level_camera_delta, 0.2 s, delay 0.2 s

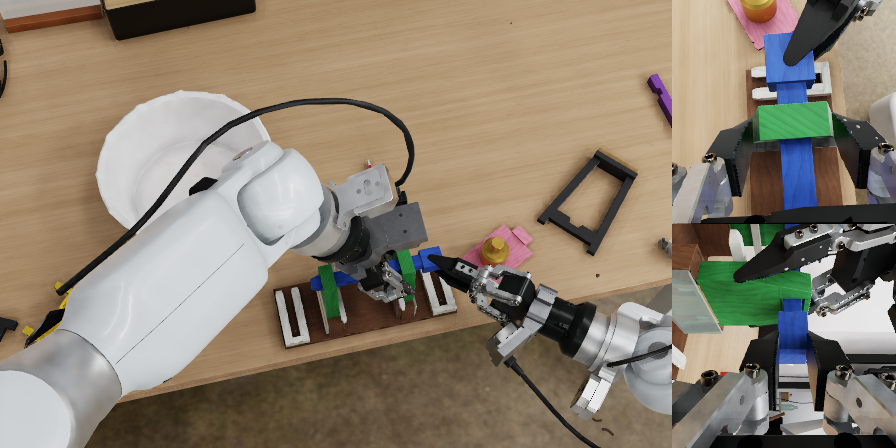R 120 914 408, -89 -1 46, 1 -100 -1, 18. L 84 939 406, 49 87 11, 22 0 -98, 52. Camera 1010, 0 89 45, 100 0 0

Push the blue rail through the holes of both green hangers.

R488500498500500500482 L500500500500500500459
